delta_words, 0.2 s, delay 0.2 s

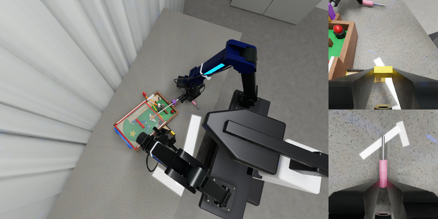R 177 942 336, 10 99 -14, -79 -1 -61, 13. L 48 887 116, 53 72 45, 70 -7 -71, 25. Camera 962, 0 96 28, 100 0 0

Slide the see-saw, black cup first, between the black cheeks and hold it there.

R right 0 close 13 L left 3 down 2 away 3 tipaway 0 close 25
